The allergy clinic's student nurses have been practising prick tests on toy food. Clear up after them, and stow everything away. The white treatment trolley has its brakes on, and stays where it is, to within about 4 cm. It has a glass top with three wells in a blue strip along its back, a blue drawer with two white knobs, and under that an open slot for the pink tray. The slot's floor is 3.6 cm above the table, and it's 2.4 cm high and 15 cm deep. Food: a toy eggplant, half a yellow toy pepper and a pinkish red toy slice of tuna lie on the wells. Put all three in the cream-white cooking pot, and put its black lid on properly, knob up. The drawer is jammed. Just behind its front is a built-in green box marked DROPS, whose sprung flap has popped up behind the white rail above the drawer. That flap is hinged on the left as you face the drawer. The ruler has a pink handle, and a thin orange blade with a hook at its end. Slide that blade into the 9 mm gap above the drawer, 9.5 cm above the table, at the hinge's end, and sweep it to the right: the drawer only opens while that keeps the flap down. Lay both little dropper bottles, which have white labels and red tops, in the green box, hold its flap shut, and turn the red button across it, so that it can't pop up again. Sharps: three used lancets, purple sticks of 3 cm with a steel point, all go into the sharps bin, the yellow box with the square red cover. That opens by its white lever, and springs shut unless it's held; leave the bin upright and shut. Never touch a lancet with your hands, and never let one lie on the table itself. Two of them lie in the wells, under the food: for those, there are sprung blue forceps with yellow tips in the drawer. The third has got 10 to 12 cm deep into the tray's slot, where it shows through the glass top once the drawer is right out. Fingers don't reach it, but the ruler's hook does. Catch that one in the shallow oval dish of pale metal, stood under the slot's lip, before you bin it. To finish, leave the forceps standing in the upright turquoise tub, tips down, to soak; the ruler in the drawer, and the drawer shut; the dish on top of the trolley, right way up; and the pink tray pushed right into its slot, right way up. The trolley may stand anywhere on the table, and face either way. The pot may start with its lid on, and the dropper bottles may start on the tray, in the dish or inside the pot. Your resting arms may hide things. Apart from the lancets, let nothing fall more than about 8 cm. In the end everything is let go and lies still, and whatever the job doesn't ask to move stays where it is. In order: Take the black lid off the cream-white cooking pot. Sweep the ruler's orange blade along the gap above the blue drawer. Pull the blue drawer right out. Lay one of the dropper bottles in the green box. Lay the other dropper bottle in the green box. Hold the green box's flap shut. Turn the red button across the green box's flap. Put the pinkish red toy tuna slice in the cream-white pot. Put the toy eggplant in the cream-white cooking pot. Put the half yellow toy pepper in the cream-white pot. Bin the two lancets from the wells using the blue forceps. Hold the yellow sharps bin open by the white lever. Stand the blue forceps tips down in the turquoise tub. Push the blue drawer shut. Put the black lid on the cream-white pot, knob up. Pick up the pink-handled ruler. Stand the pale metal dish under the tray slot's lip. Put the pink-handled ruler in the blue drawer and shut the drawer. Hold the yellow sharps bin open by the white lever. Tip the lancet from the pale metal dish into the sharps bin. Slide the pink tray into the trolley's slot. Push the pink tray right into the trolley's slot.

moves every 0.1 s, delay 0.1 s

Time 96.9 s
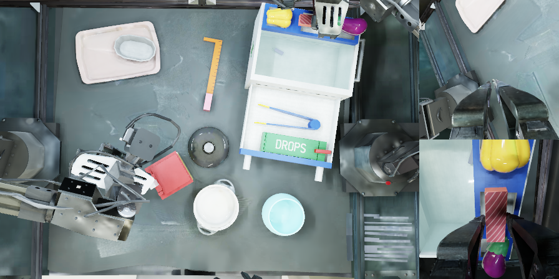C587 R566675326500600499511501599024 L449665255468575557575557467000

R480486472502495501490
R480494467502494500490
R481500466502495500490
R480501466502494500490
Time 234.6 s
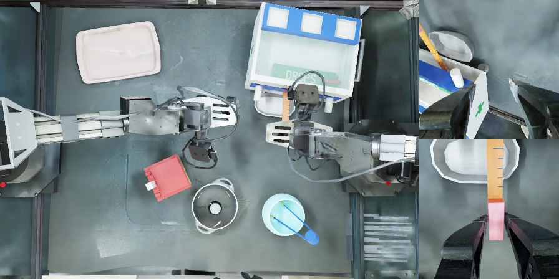C587 R554702263500598522600502493018 L517694282552582525414549515040

R506504469
R505504471
R505505474499498498490
R504505478
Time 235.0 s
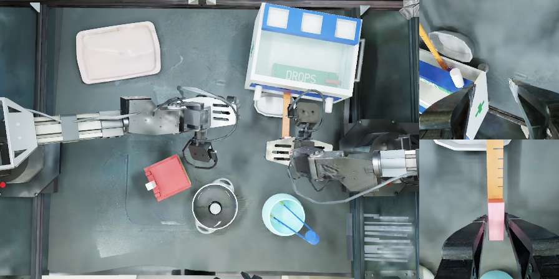C587 R554702254499598522600502494018 L517694282552582525414549515040

R503505481
R502504483
R499502484
R499502486
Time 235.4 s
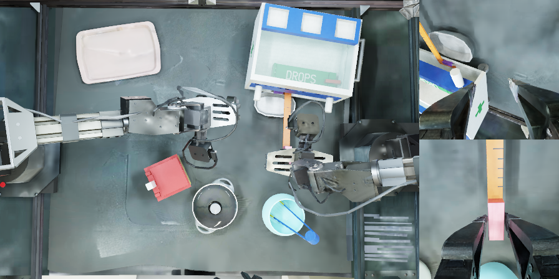C587 R554703249500598522600501494018 L517694282552582525414549515040

R500502491
R500502491
R500502491
R500502488
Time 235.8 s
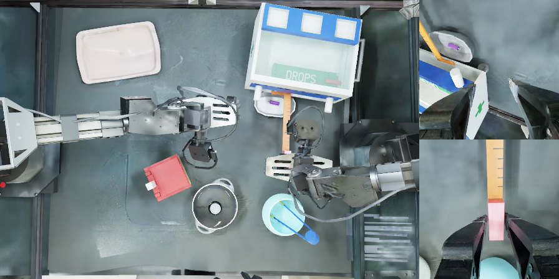C587 R554703247500598521600501494018 L517694282552582525414549515040

R499502489
R499501492
R501502495
R501502497
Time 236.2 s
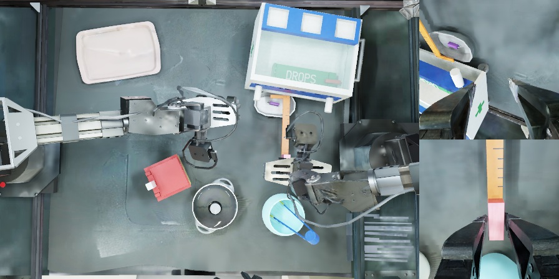C587 R553703244500598521600501494018 L517694282552582525414549515040

R501502497
R501502497
R501502497
R501502497
R501501498
hold
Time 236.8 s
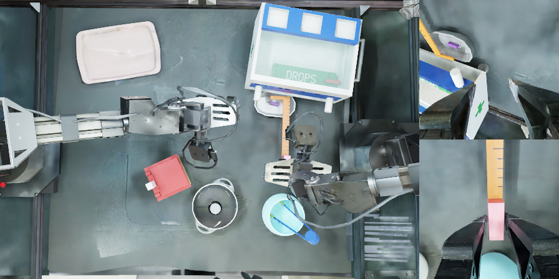C587 R554703244501598521600500495018 L517694282552582525414549515040

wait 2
R499489494
R498477487500500501490
R502469481499497502490
R507466479499495502490
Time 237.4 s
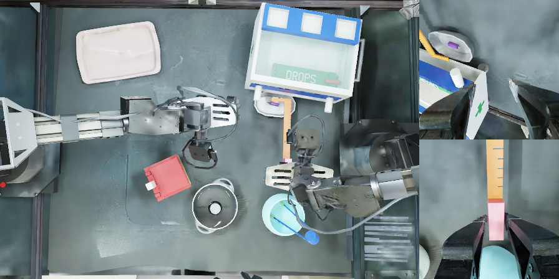C587 R554698240501598521600500496018 L517694282552582525414549515040

R516472486499490500490
R521477494499485500490
R526482501499481500490
R531485505499479499490
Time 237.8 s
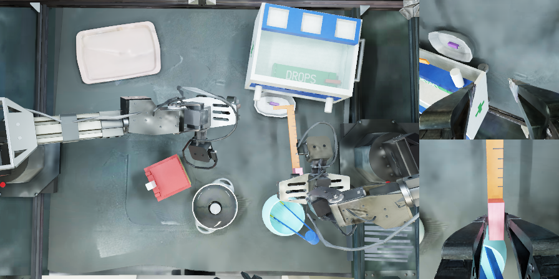C587 R560689236496598519599502512018 L517694282552582525414549515040

R533488507499477498490
R533488509499477499490
R532491512500477499490
R530492513500477499490
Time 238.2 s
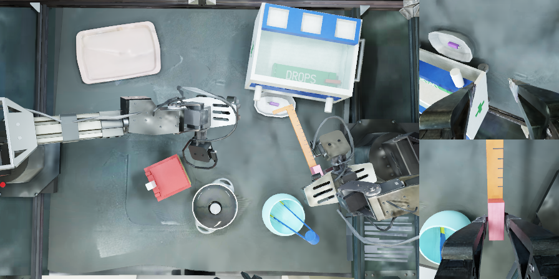C587 R570683239491598516592502540018 L517694282552582525414549515040

R528494515500478498490
R526496518500478498490
R524498522501479498490
R522499523501479498490
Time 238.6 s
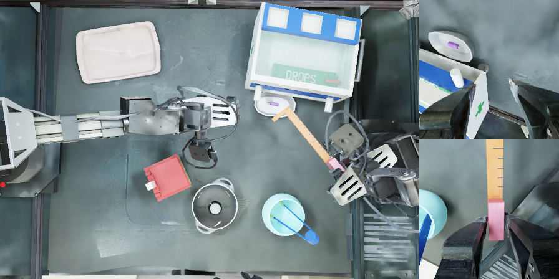C587 R578681243487598512578502563018 L517694282552582525414549515040

R520500524500479498490 L513500503
R518501524500480498490 L528499507
R514502521500485498490 L537500509
R511502517500488498490 L538501510
